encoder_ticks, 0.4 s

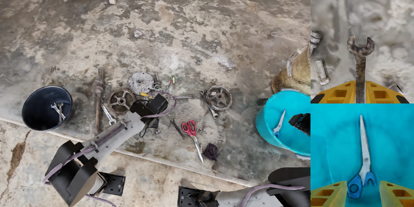R joints -47 127 119 -60 -9 -17, 375 -591 135, 38 -16 -91, -46 -89 -3, 34. L joints -32 103 71 -51 -7 -31, 307 63 60, 18 4 -98, 0 -100 -4, 9. Camera 147 1 753, 34 6 -94, 16 -99 0
1513,3488,3399,1367,1950,1849,34,1683,3214,2853,1471,1967,1692,9

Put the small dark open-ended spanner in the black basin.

1551,3416,3380,1341,1947,1826,34,1778,3102,2901,1373,1989,1772,0
